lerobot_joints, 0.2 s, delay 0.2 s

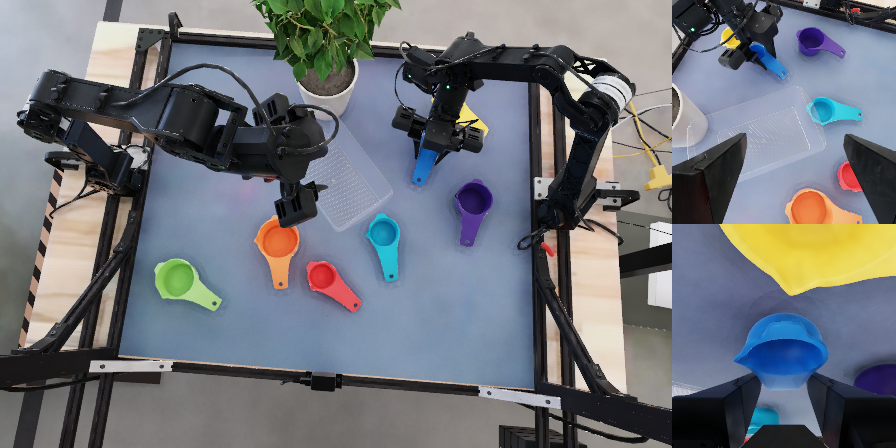R joints -37 112 68 -60 -27 -115, 107 -184 37, -49 10 -86, -25 -97 3, 39. L joints -12 101 110 -67 -19 -25, -30 38 299, 21 -57 -79, -94 -33 -2, 67. Camera -271 -5 973, 22 1 -98, 8 -100 1
{"right_j1.pos": -36.7, "right_j2.pos": 111.6, "right_j3.pos": 67.9, "right_j4.pos": -59.7, "right_j5.pos": -27.4, "right_j6.pos": -115.0, "right_grip.pos": 49, "left_j1.pos": -12.2, "left_j2.pos": 100.7, "left_j3.pos": 109.6, "left_j4.pos": -67.0, "left_j5.pos": -19.2, "left_j6.pos": -24.9, "left_grip.pos": 84}

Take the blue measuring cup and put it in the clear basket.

{"right_j1.pos": -35.8, "right_j2.pos": 96.8, "right_j3.pos": 70.8, "right_j4.pos": -65.9, "right_j5.pos": -33.9, "right_j6.pos": -93.4, "right_grip.pos": 0, "left_j1.pos": -11.8, "left_j2.pos": 101.0, "left_j3.pos": 108.6, "left_j4.pos": -65.3, "left_j5.pos": -19.0, "left_j6.pos": -24.7, "left_grip.pos": 83}
